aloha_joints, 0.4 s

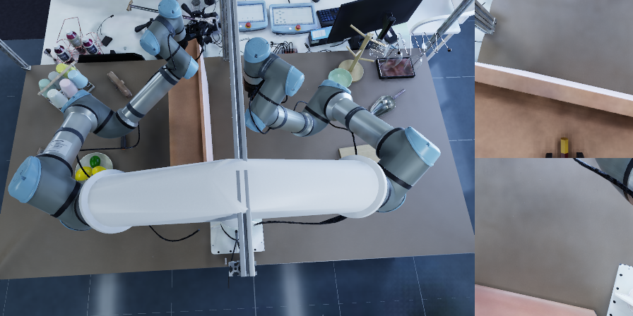R joints 52 -11 115 -163 123 123, 401 -93 553, -1 -1 -100, -97 -24 1, 48. L joints -67 -156 -83 -55 -131 43, 678 187 435, 0 0 -100, -97 -25 0, 26. Camera -170 -5 1633, 31 -1 -95, -6 -100 0
[-1.163, -2.720, -1.444, -0.954, -2.287, 0.752, 0.30, 0.912, -0.195, 2.006, -2.838, 2.148, 2.151, 0.55]

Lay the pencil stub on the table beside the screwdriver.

[-1.161, -2.716, -1.442, -0.954, -2.285, 0.751, 0.30, 0.912, -0.195, 2.006, -2.838, 2.148, 2.151, 0.55]
